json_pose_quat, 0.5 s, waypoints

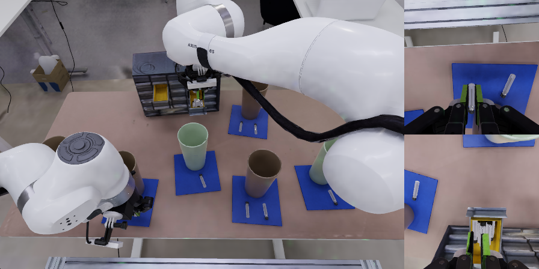R 572 21 169, 0 -1 -100, -9 100 -1, 12. L 227 205 54, 3 -1 -100, 6 100 0, 8. Camera -2 1 717, 60 2 -80, 0 -100 -2
{"right": {"position": [0.572, 0.021, 0.169], "rotation": [0.002, 0.046, -0.999, 0.005], "gripper": 0.012}, "left": {"position": [0.227, 0.205, 0.054], "rotation": [0.017, 0.029, 0.999, -0.002], "gripper": 0.008}}

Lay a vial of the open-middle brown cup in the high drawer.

{"right": {"position": [0.486, -0.090, 0.184], "rotation": [-0.001, 0.050, -0.999, 0.000], "gripper": 0.032}, "left": {"position": [0.261, 0.141, 0.139], "rotation": [0.018, 0.028, 0.999, -0.001], "gripper": 0.000}}
